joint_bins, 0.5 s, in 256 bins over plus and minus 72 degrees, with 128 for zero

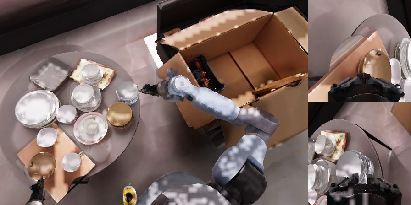R joints -57 37 24 109 134 -14 57, 525 -324 146, 62 19 -76, -60 -51 -62, 16. L joints 47 -30 1 -100 -137 3 -36, 554 303 85, 67 -22 -71, 57 -46 68, 3. Camera 136 -23 1134, 28 -28 -92, -71 -70 0

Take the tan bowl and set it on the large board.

128 128 128 128 128 128 128 38 129 127 129 129 130 128 130 0
